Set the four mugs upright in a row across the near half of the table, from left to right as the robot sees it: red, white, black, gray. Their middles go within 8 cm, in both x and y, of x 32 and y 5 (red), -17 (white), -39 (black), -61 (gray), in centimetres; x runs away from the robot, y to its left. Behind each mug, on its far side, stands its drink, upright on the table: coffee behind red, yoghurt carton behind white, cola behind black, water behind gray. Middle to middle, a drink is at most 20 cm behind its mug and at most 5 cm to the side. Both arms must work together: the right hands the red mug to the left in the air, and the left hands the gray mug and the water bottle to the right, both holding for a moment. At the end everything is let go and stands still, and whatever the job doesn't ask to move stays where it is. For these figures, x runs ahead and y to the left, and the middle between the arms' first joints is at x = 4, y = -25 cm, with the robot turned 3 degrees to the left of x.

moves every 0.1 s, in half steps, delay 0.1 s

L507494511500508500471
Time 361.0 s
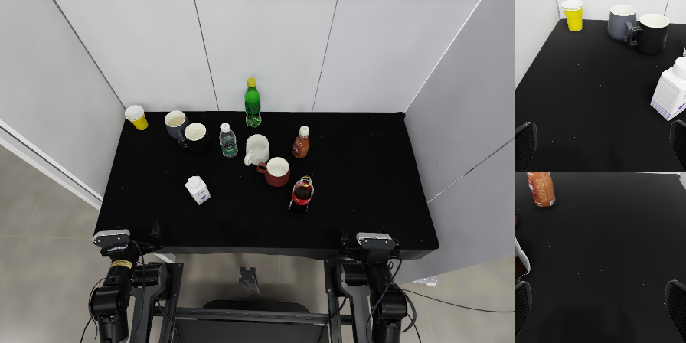C562 R572700309505550587600495497099 L411696311490549587599501511099

L515490524500516500471
L529480545500528500484
L540470564500536500500
L533472555502528501500
L533472559503522499500
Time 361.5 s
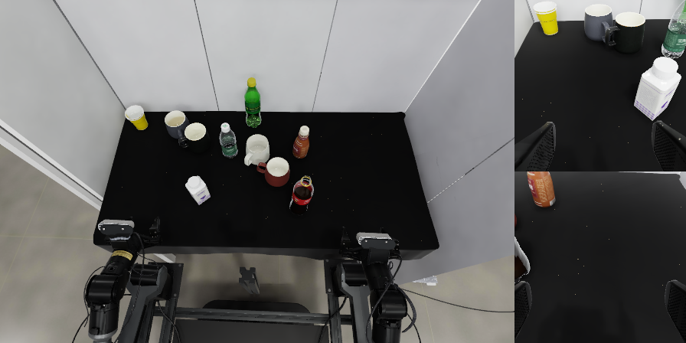C562 R572700309505550587600495497099 L416695317504551586600501495071

L537474567501520498500
L543476569501520498500
L540478564501516498500
L535480560500512500500
L540484565500512500500
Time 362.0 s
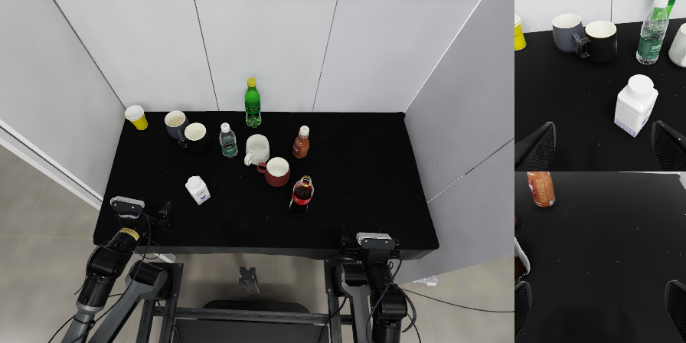C562 R572700309505550587600495497099 L423692330515553583598501481071

L545486574499514497500
L543488569499516497500
L546488572499516497500
L549488575498514499500
L549488577498512499500
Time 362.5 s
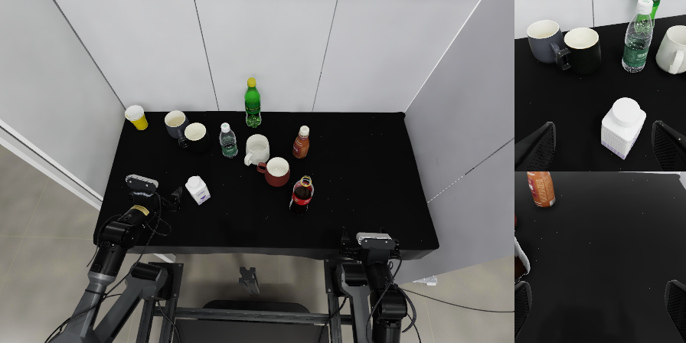C562 R572700309505550587600495497099 L432691343523557579596500472071

L548490579498510499500
L550490579498510499500
L551492577498508499500
L552492578498508499500
L552494580496508501500
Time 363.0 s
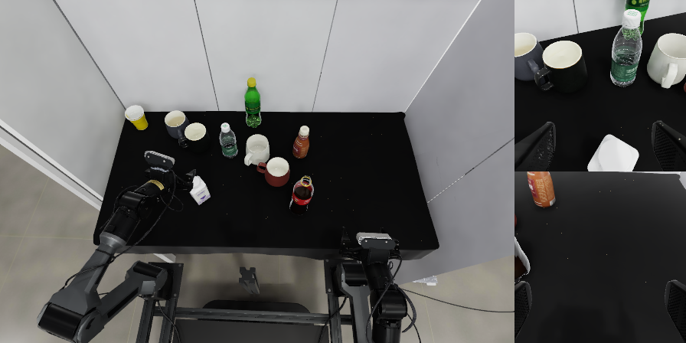C562 R572700309505550587600495497099 L440691357527560576594500467071

L551494577496506501500
L551496577497506501500
L552498578498506499500
L549500575498506499500
L551502576498506499500
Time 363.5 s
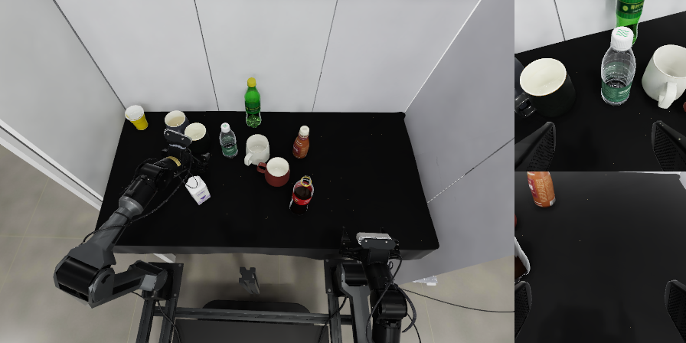C562 R572700309505550587600495497099 L450693374529565571593500462071

L550504573
L547506564498504499500
L538506550
L531506542
L527508534501502498500
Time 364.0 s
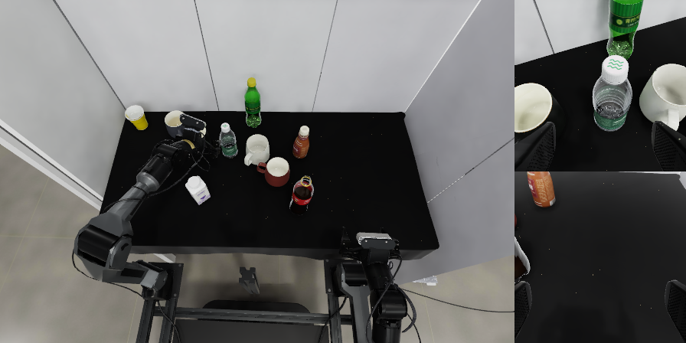C562 R572700309505550587600495497099 L457694386530566569592500460071

L524508529
L521506526
L520502523503504499500
L520498523
L518498521
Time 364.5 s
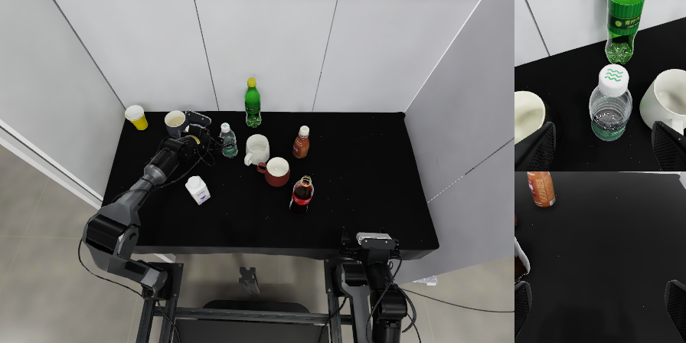C562 R572700309505550587600495497099 L460697390530567568591500460071

L518500521
L517500518
L517498514
L514496509
L513494506
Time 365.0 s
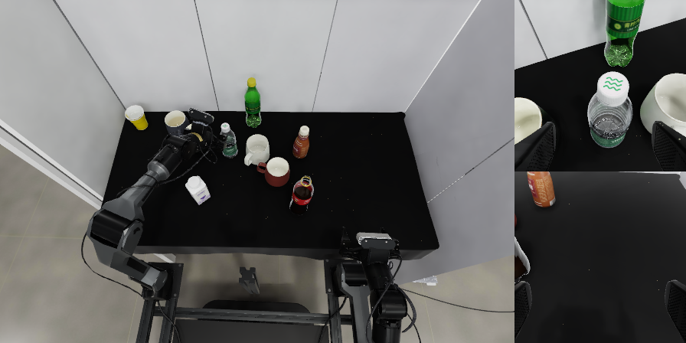C562 R572700309505550587600495497099 L461698392530567568591500459071

L510494508
L510494508
L510494508
L511494506
L511494506
L511494506
L509494505
L509494505
L507496504
L507496504
L507496504
L505498504
L505498504
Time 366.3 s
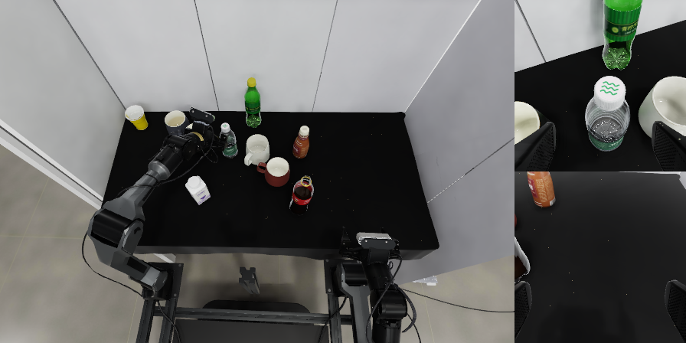C562 R572700309505550587600495497099 L462697393531566568591500459071

L503498503
L503498503
L503498503
L503498503
L503498503
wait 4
L515514518
L525526533
L526528536500502500500
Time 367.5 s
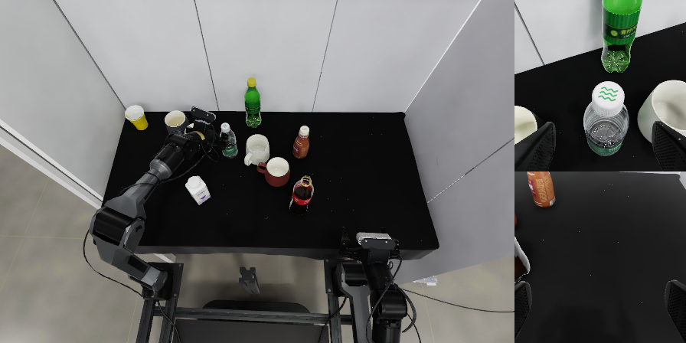C562 R572700309505550587600495497099 L464698395532565569591499459071

L519528531
L514522528
L513518525
L512516521
L510512516
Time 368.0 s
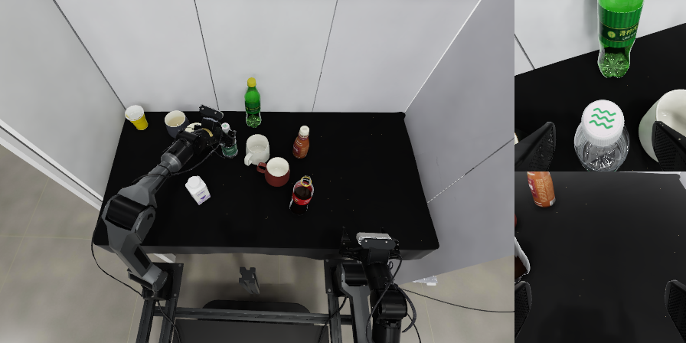C562 R572700309505550587600495497099 L468704401532566568591499458071

L506510513
L505508512
L505508512
L505510512
L505508512
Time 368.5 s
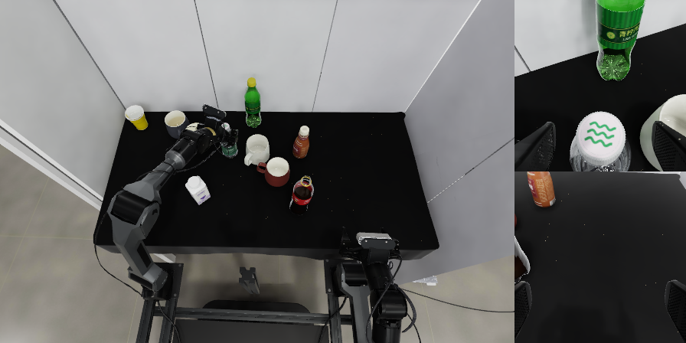C562 R572700309505550587600495497099 L469706404532566568591499458071

L502504507499502502460
L501500503501502503460
L498498499499500502460
L498500499500500500464
L498500499499500502470
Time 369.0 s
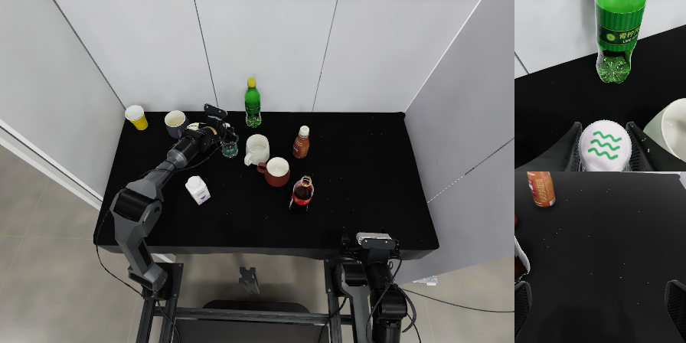C562 R572700309505550587600495497099 L470707405532566568591499458030

L499500497499500502471
L499500497500500500471
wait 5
R491490501500492500495 L499484504504500499490
R484480503500482500495 L502466507509500497490
R473466506500472500500 L503436509515500494490
R466456508500468500500 L505408512520500492490
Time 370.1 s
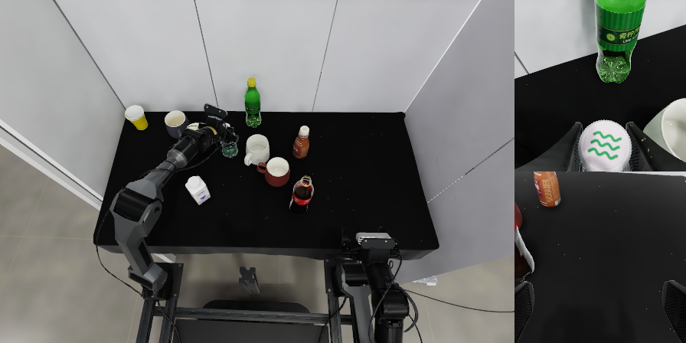C562 R570698309498550587600495505095 L470707405532566568591499458030

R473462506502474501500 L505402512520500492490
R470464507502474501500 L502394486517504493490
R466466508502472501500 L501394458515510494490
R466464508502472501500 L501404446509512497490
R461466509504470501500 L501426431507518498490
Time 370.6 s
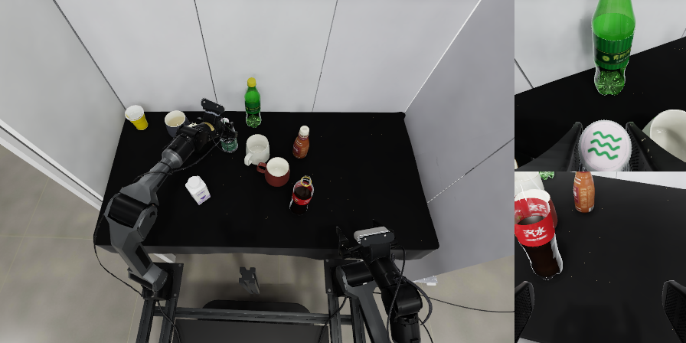C562 R565693310484550585598496521095 L470696403536562570589500455030

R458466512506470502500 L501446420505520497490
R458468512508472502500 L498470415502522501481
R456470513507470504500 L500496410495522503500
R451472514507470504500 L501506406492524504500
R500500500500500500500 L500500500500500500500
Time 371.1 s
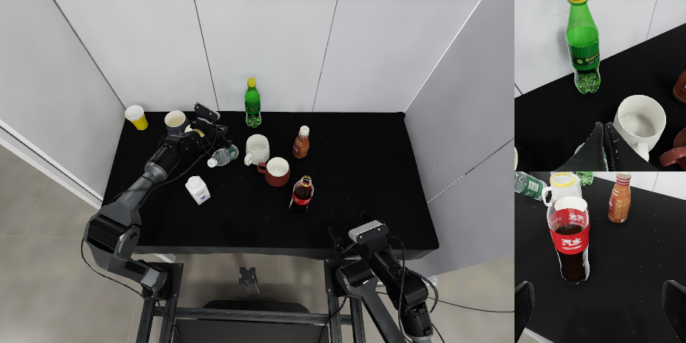C562 R557689312466549580591496541095 L470687388546559567583500444000

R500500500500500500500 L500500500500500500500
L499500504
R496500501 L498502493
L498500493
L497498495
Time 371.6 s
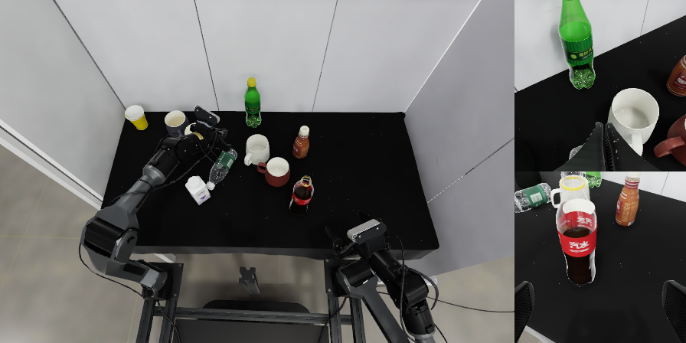C562 R556689312464549580590496542095 L471687386546559566582500443000

L499498496
L499496496
L497496495
L492516491492498504540
L488536486487498508540
L480564479479494514540
L475584475471490518540
L478572478474490515540
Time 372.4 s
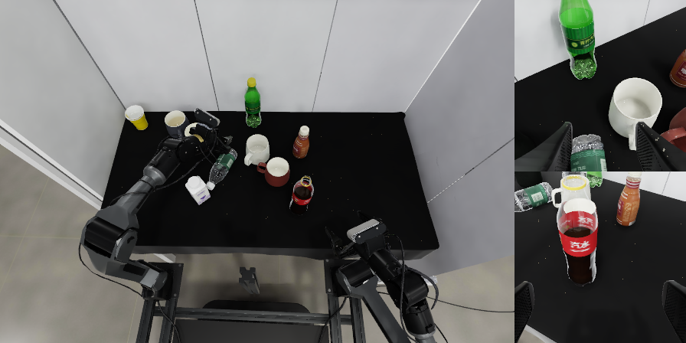C562 R556689312464549579590496543095 L468693384542565563583500445061

L478578478472490516531
L476586476469488517514
L480574479474490515500
L478574478474490515500
L478570478475490513500
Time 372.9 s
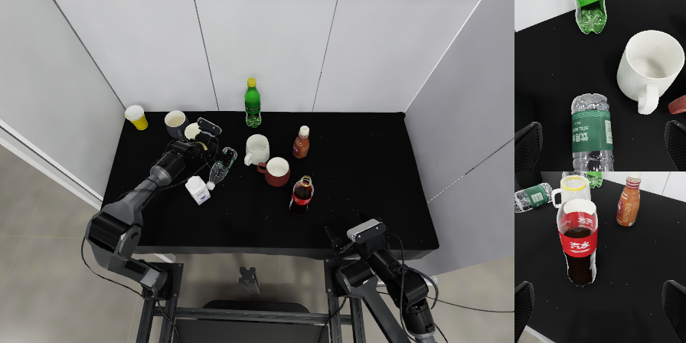C562 R556689312464549580590496543095 L465706381531577555587500451091

L478568478475490513500
L483554482480492510500
L484546484482494509500
L486542485484496510500
L486540485484496510500
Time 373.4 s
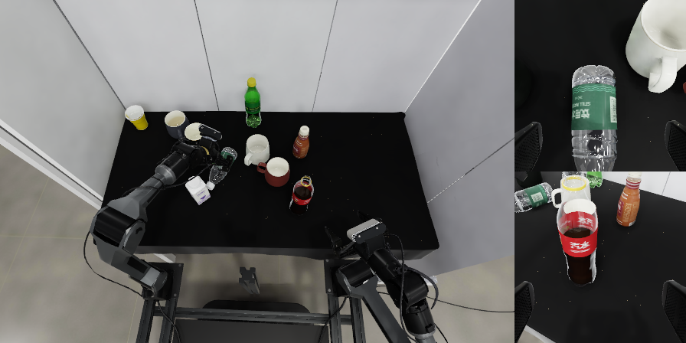C562 R556689312464549580590496543095 L463714379526584549589499455091

L486538485485498508500
L486536485487498508500
L486534485487498508500
L485532487487496508500
L485532487487496506500
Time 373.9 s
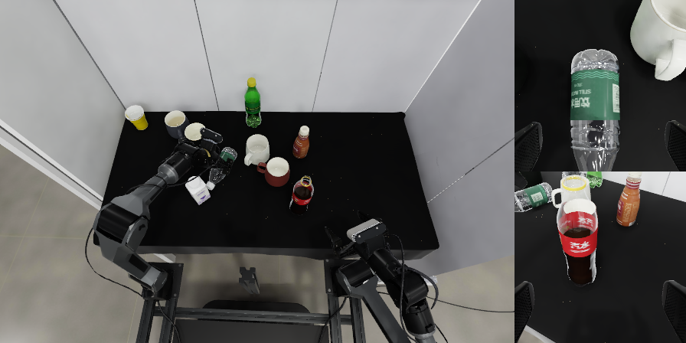C562 R556689312464549580590496543095 L462718378523587544590499456091

L487526487489498507500
L489520490490498505500
L489516490492498504500
L490514492492498504500
L490512492494498504500
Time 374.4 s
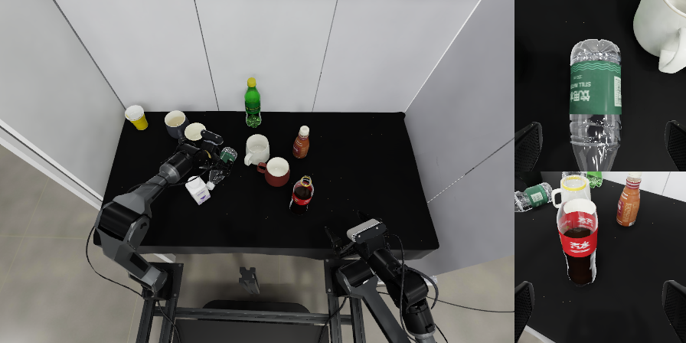C562 R556689312464549580590496543095 L461721377521588542590499457091

L490512492494498504500
L489512494494498504500
L490512492494498504500
L490512492494498504500
L490512492494498504500
L490512492494498504500
L492512493494500504500
L492510493495500503500
L494510494
L493508496
L493508496
L493508496
L493508496
L493508496
L493508496
L495508496
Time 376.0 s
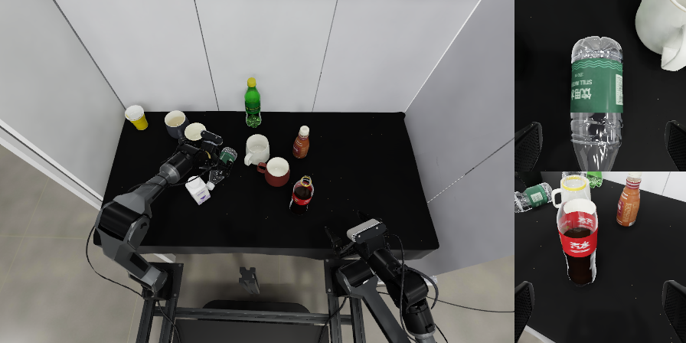C562 R556689312464549580590496543095 L461721377521589541590499457091

L497506497
L497502497
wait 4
L501526515
L505548529
L508554532500498500500
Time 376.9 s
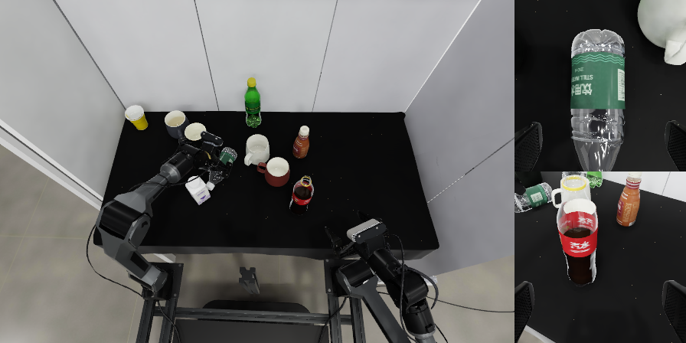C562 R556689312464549580590496543095 L460726377519590538590499457091

L510548533
L513538532
L513532532
L512524529507500498500
L510512528507500498500
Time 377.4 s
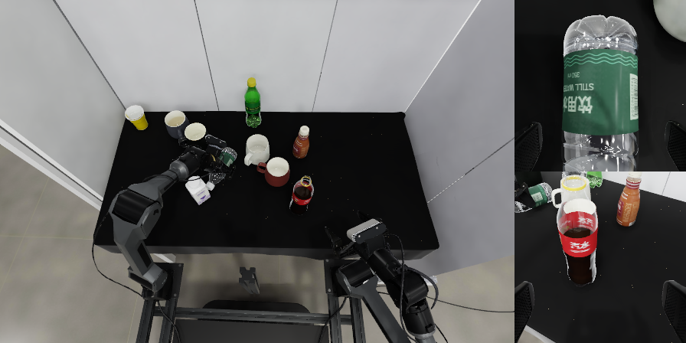C562 R556689312464549580590496543095 L461737381518591536590499457091

L510506526507500498500
L509504524507500498500
L509506524507500498500
L509506524507500498500
L509506524507500498500
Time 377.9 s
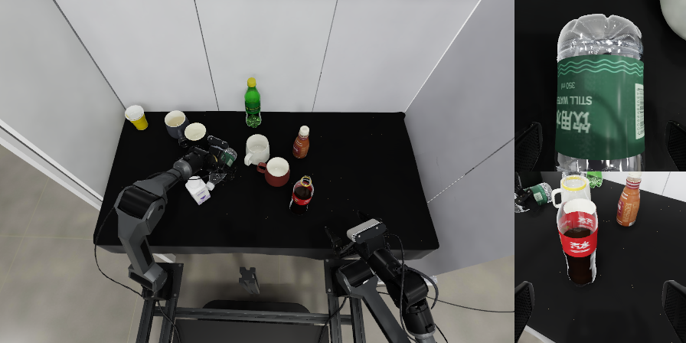C562 R556689312464549580590496543095 L462740383518591536590499457091

L508500521507500498500
L506496519507500498460
L505492516507500498460
L505490516507500498460
L505490516507500498460
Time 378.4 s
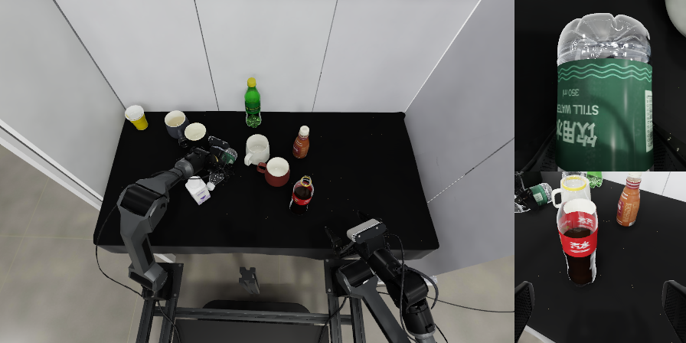C562 R556689312464549580590496543095 L462742383518591536590499457059

L505490516507500498460
L506490515507500498460
L508490515507500498490
L508490515507500498490
L505490516507500498490
L505490516507500498490
L505490516507500498490
L506488515507500498490
L506488515507500498490
L506490515507500498490
L506490515507500498490
L506490515507500498490
L506490515505500497490
L506490515505498497490
L506490515505500497490
L505490512505500497490
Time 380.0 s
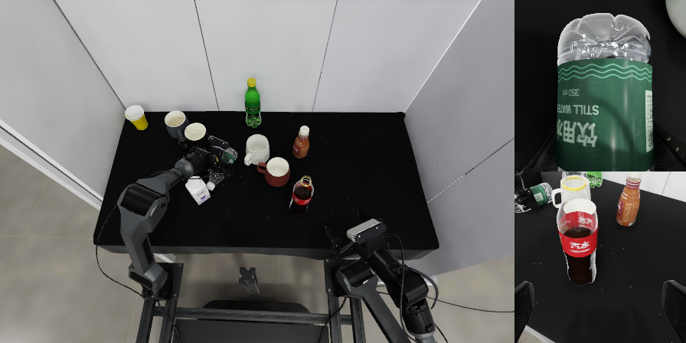C562 R556689312464549580590496543095 L462742384518591537590499457058

L505490512505500497490
L505490512505500497490
L505490512505500497490
L505490512505500497490
L505490512505500497490
L505490512505500497490
L505490512505500497490
L505490510
L504490508
L504492506
L503492505
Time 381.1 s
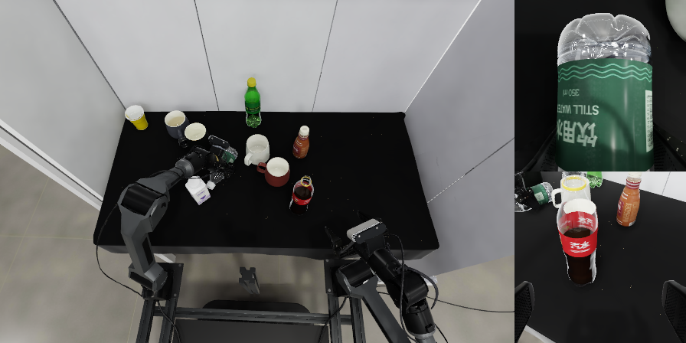C562 R556689312464549580590496543095 L463741385519591538590499457058

L503492505
L503492505
L503492505
L503492505
L503492505
L503492505
L503494503
L503494503
L504494501
L502496501
L502496501
L502496501
L502496501
L502496501
L502496501
R500498500500500500476 L505478510507498498490
R500498500500500500476 L510462520512498495490
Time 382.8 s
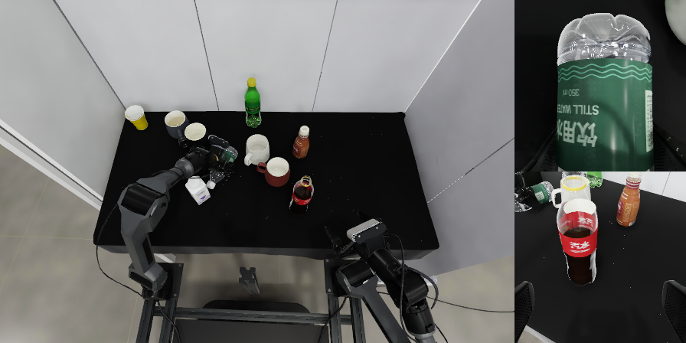C562 R556689312464549580590496543083 L463741385519590538590499457058

R500500500500500500488 L511436525515498494490
L511412525515500492490
L509410518515500494490
L503408505508494490490
L497408495501486485490
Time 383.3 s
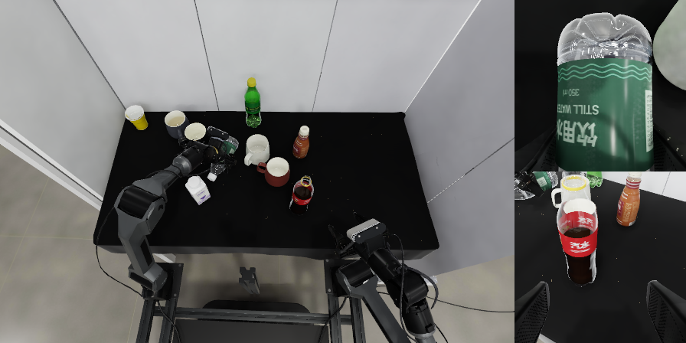C562 R556689312464549579590496543071 L465729390522586546591499458058

L497422491494478479490
L497434491492470472490
L497446491492466468490
L499452491492466468490
L501450492492466466490
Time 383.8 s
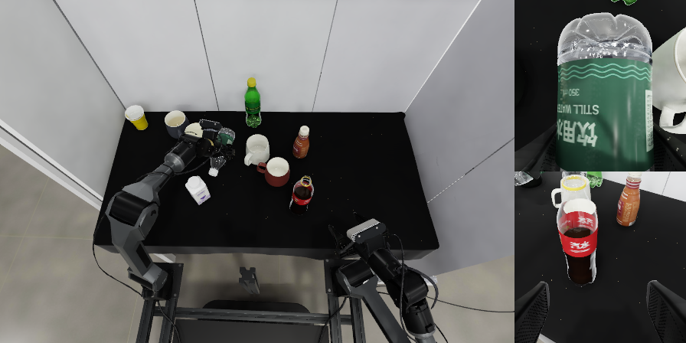C562 R556689312464549579590496543071 L465719390527584547595484473058

L501450492490468465490
L501448492490468465490
L501448492490468465490
L504446489490470465490
L506444489491470463490
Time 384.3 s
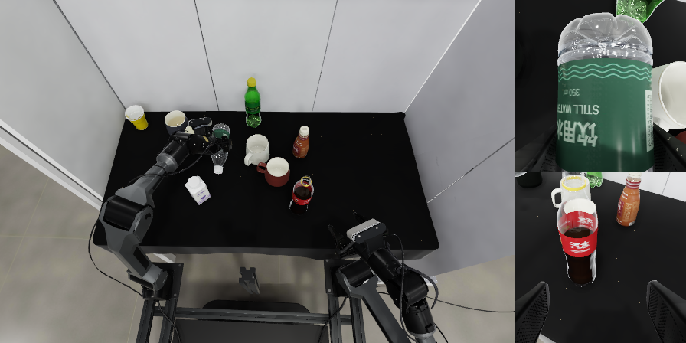C562 R556689312464549579590496543071 L464711389535580548592461499058

L509446486489472463490
L511446485487472462490
L514450482485474463490
L518452478485474463490
L523454476483476463490
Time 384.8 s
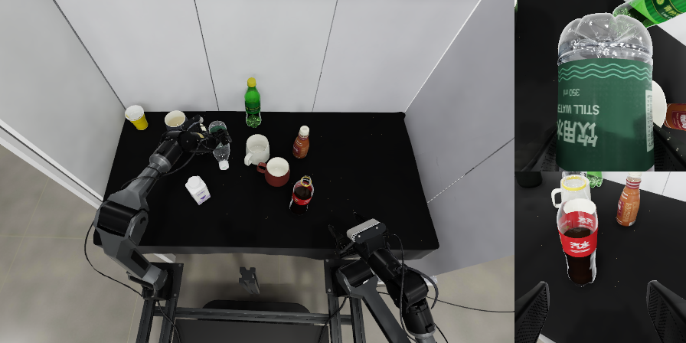C562 R556689312464549579590496543071 L466704388543575549578441521058

L526456473483478463490
L529464469478480463490
L529468468476480465490
R481484513500492500500 L531476464474482464490
R464470528500484500500 L533478462473482466490
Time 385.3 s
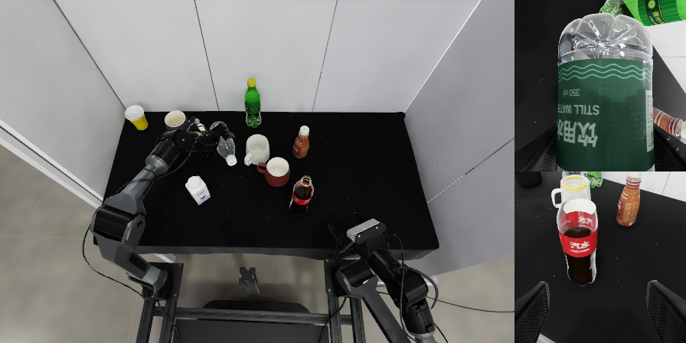C562 R555689313464550579590496543071 L471699385553571548557429542058

R447454540502480501500 L533480462473484466490
R440444543503478503500 L536482461473486468490
R453454533503484503500 L528486465478492476490
R457458530503486503500 L531484464476492476490
R460458533501490503500 L533484462475490473490
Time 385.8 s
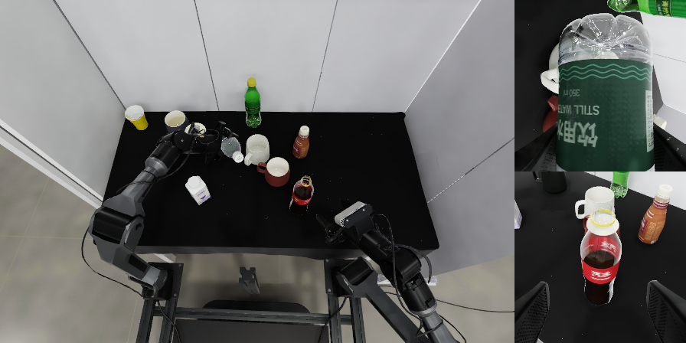C562 R545683319454550573583497555071 L475697381559567544539428557058

R456454538502492501500 L537482457470488469490
R453452540501492503500 L540482456466488468490
R452452539503492503500 L540480456466490468490
R452452539503492503500 L540482456466490470490
R452452539503492503500 L540482454464490469490
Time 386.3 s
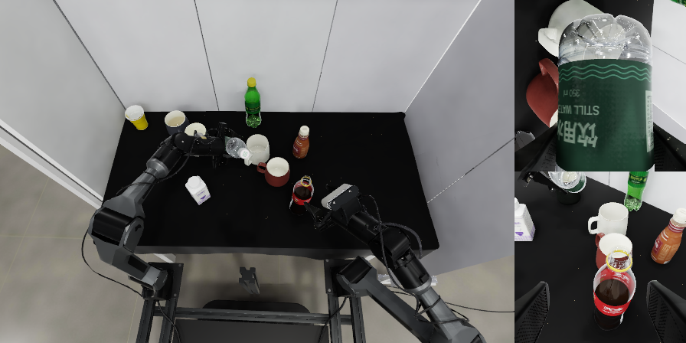C562 R535675328448551569579498561071 L482695377568562539516436575058

R452454539502494501500 L541482452464490469490
R450454538501494503500 L541480452462492469490
R448454538501494503500 L541480452462492469490
R452454539501496503500 L541480452461492471490
R452452539501496503500 L541482452461494471490
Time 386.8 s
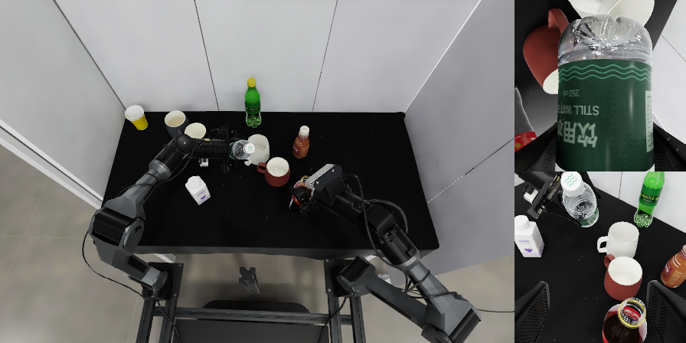C562 R524668336445552566576499565071 L488694372575557533496454589058

R453454540501496503500 L539480452459494472490
R453454540 L539480452459496472490
R450456536501496503500 L539482450457496471490
R451456535 L539484450457496471490
R455460534499496502500 L541484450456498473490
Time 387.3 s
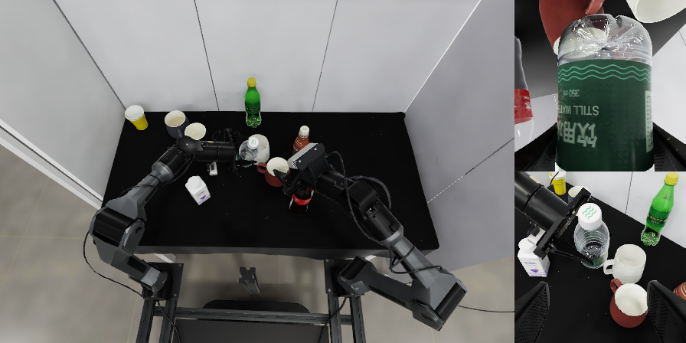C562 R515661344443551564575499567071 L493692369581551529482475595058

R460468531 L539484452457498476490
R475474519 L531488457466502481490
R482480511 L522482465480504485490
R487484508 L516476471490506486490
R489484507 L512472475495508488490
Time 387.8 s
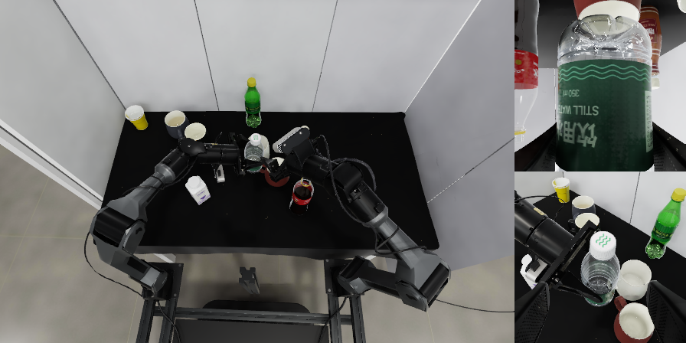C562 R507656350442551563574500568071 L498689365586545525475494597058

R492486506 L511468474497508489490
R492488504 L511466474499508489490
R492488504498498499500 L508464475501508490490
R494488504 L508460475501508490490
R494488504 L508460475503508490490
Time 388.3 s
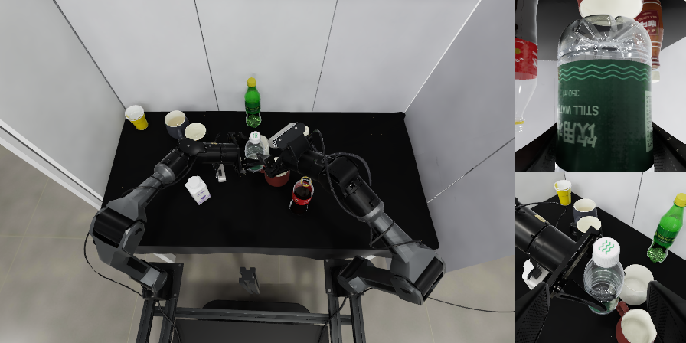C562 R505655351442552563573500568071 L498687365587543525474495597058

R497490501 L507464477503508490490
R500492500 L507468477501508492490
R501494498 L507472477501508492490
R501494498 L507474477500508494490
R503494497 L507476477500508494490
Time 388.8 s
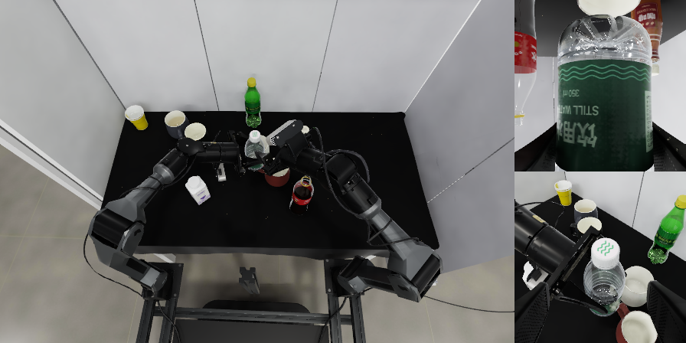C562 R504654352442552562573500568071 L498685365587541526474494596058

R503494497 L507476477500508494490
R503494497 L507476477500508494490
R503494497 L507476477500508494490
R503494497 L507476477500508494490
R503494497 L507478479500508494490
R503494499 L505486485499506496490
R503494499 L505494491
R503496499 L504498495
